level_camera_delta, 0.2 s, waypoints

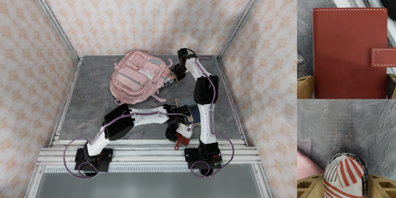R 193 822 650, -18 95 24, 52 30 -80, 43. L 172 832 233, 35 92 -20, -48 -1 -88, 78. Camera 849, 0 87 49, 100 0 0

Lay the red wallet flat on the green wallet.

R534488494499499499494 L479450508503497493495
